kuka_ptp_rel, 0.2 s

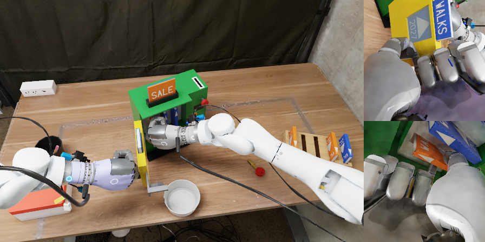R joints -15 -29 -58 -91 -142 23 -23, 634 78 130, 95 18 -26, 17 -98 -5, 16, tips -60 -147 228, -56 -171 228, -30 -142 132, -9 -145 129, 10 -152 121. L joints -67 74 160 -109 109 12 45, 480 176 163, 83 -27 -48, -31 -95 0, 0, tips -46 170 207, -49 176 211, -24 157 120, -4 160 116, 15 165 107. Camera 35 94 876, 62 -11 -77, -18 -98 0

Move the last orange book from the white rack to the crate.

R: PTP_REL {A1 0.34, A2 0.07, A3 -0.14, A4 0.62, A5 -0.04, A6 -0.37, A7 -0.84}
R: GRIP(0.0)
R: SET_thumb({thumb_x 2.0, thumb_y -3.5, thumb_z -1.6})
R: SET_index({index_x 0.6, index_y 1.6, index_z -0.7})
L: PTP_REL {A1 0.03, A2 -0.06, A3 -0.03, A4 -0.06, A5 -0.03, A6 -0.01, A7 -0.09}
